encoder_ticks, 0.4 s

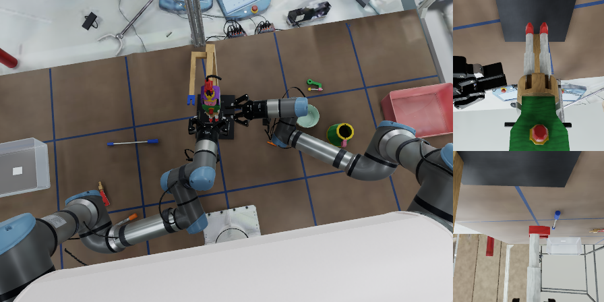R joints 41 -56 66 21 113 202, 523 -74 226, 20 95 -26, -98 21 0, 31. L joints -18 -132 -112 -99 -48 123, 489 -1 345, 84 -19 -50, 22 98 0, 82. Camera 155 -8 1347, 18 -3 -98, -18 -98 -1
2510,1410,2799,2281,3335,4351,31,1847,541,773,919,1498,3453,82

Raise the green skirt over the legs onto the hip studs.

2507,1363,2857,2248,3352,4313,31,1846,541,776,916,1498,3453,82
